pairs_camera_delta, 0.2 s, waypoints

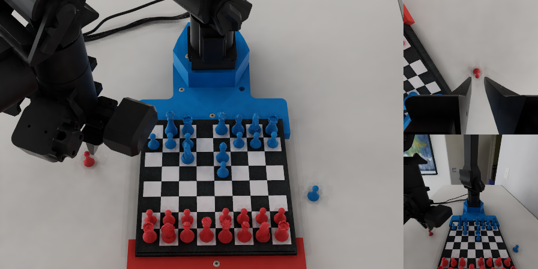R -144 11 753, 1 59 81, -92 -30 24, 19. Camera 659, 0 -58 -81

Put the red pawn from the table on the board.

position x=+0 y=+2 z=+4 rotation rx=-0.2 ry=-0.6 rz=+0.2 grip=+1
